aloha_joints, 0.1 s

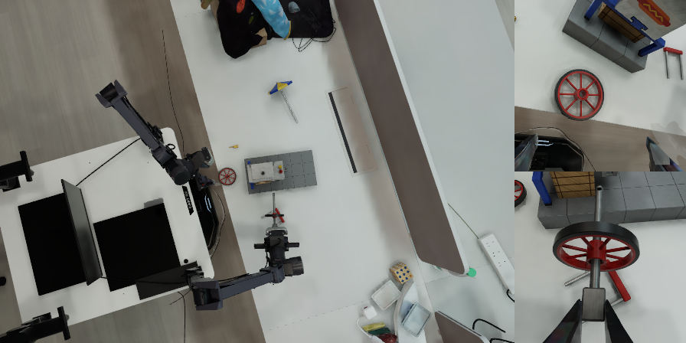R joints -6 102 70 -45 -49 -76, 368 -213 101, 21 73 -65, 96 -27 0, 18. L joints -67 63 34 -23 -28 -74, 186 69 106, 60 -32 -73, 15 -86 49, 92. Camera 334 -94 1469, 3 9 -100, 95 -30 0
[-1.173, 1.102, 0.599, -0.395, -0.496, -1.299, 0.99, -0.097, 1.783, 1.225, -0.783, -0.848, -1.327, 0.19]

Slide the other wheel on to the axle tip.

[-1.277, 1.398, 0.648, -0.381, -0.778, -1.136, 1.00, -0.052, 1.940, 1.334, -0.734, -0.887, -1.340, 0.00]
